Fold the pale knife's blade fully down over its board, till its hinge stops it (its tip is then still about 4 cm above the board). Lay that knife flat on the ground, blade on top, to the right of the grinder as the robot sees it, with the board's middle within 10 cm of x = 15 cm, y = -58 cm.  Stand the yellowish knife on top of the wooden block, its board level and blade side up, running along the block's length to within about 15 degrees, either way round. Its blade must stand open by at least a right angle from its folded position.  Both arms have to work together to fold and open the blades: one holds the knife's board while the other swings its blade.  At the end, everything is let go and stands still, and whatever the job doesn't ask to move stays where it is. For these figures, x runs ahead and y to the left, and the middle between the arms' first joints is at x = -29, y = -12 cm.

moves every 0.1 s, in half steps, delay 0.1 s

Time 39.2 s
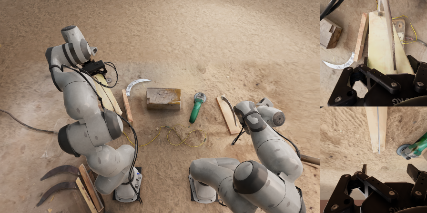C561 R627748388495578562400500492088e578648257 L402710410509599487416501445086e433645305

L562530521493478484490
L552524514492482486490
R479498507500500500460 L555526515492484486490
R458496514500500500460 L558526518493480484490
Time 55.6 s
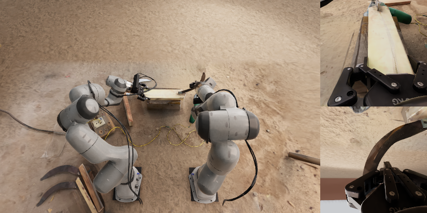C561 R558748441494559580400501492000e558647311 L477780434584555499499501400085e400675339

R483466429498500501540 L498504496
R483458418498500501540e603486401 L498504496
R488440414499500498540e572490387 L498504496
R491426406497498499540e550492368 L498504496
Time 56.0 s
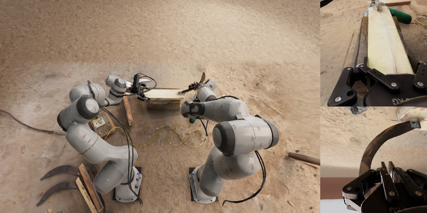C561 R556742432493559581400499492017e571644299 L477780434584555499499501400085e400675339

R497430420499498498540e526496377 L498504496
R497440435499498498540e500498397 L498504496
R496472462499498498540e490500443 L498504496
R499500487497500499539 L498504496
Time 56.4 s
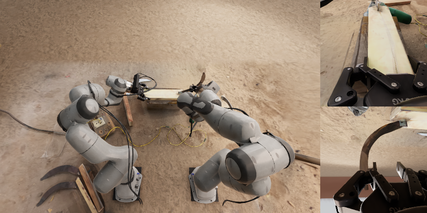C561 R555729420493558581400500491053e576643281 L477780434584555499499501400085e400675339

R503514503497500497530 L498504496
R500506500499500498521 L498504496
R500500500500500500512e507500506 L498504496
R502504499 L498504496
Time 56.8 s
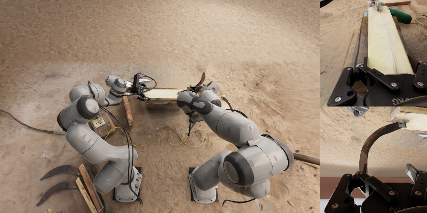C561 R555730419493559580400500491086e574643279 L477780434584555499499501400085e400675339

L498504496
L498504496
L498504496
L498504496
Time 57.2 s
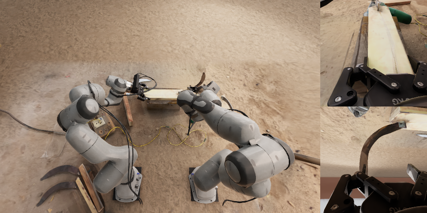C561 R555730419493559580400500491088e575643279 L477780434584555499499501400085e400675339

L498504496
L498504496
L498504496
L498504496497498499514
L498504496
L498504496
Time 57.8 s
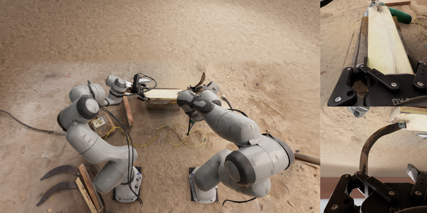C561 R555730419493559580400500491088e575643280 L477781434584555499499500400087e400675339

hold
L497496503
L497496503
L499496503
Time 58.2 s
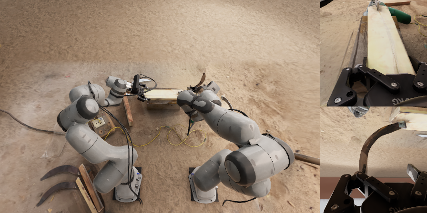C561 R555730419493559580400500491088e575643280 L477781433584555499499500400088e399675339

L501498502
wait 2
L501478502
L501460502
L489436500
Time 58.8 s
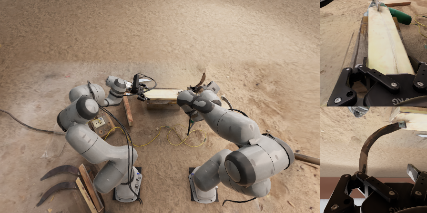C561 R555730419493559580400500491088e575643280 L477779434584554500500500400088e400674338

L479428496
L472426495
L470428496
L477444497e495484474
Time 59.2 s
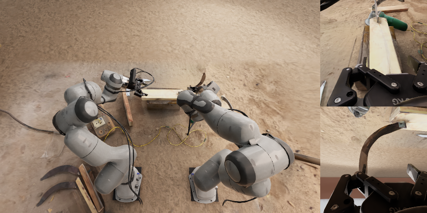C561 R555730419493559580400500491088e575643280 L472764434584555500500500400088e401667332

L481458497e492490482
L492484497
hold
L504502498
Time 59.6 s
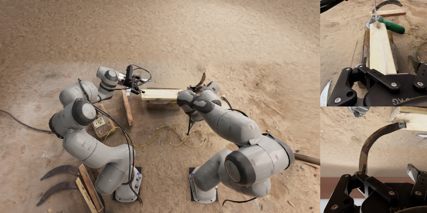C561 R555730419493559580400500491088e575643280 L469757434584554500500500400088e401664328

hold
hold
hold
hold
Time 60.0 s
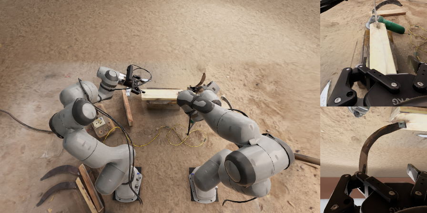C561 R555730419493559580400500491088e575643280 L469757434584554500500500400088e401664328

hold
hold
hold
hold
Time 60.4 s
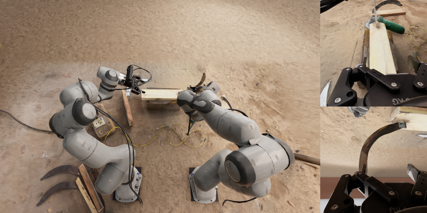C561 R555730419493559580400500491088e575643280 L469757433584554500500500400088e401664328

hold
hold
hold
hold
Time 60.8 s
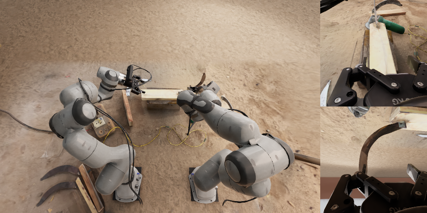C561 R555730419493559580400500491088e575643280 L469757433584554499500500400088e401664328

hold
hold
hold
hold
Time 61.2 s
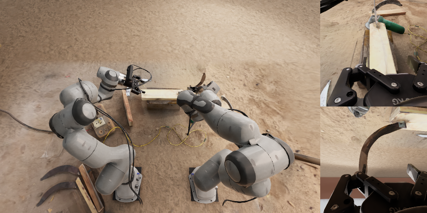C561 R555730419493559580400500491088e575643280 L469757433584554499500500400088e401664328

done
